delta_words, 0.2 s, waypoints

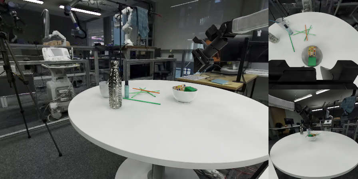R 365 104 798, -44 72 53, 78 2 63, 60. Camera 300, 0 26 97, 100 -2 0

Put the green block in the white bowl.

R right 14 up 19 near 24 ccw 1 open 14
